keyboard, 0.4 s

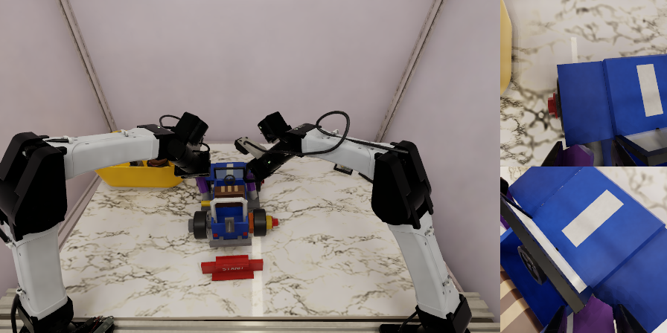R 4 534 581, -56 79 25, 59 16 79, 37. L -147 522 583, 18 84 52, 98 -17 -5, 39. Camera 647, 1 65 76, 100 -1 0

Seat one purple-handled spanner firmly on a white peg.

L> r1 w1
